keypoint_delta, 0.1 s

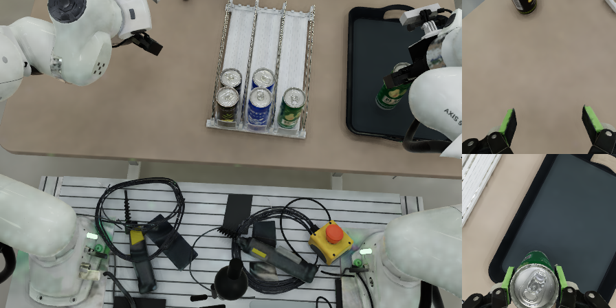R 395 835 507, -12 94 32, 93 0 36, 53. L -208 886 651, 18 88 43, 82 11 -57, 83. Camera 980, 1 93 36, 100 -1 0

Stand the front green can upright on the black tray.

R502525496533497522458497494
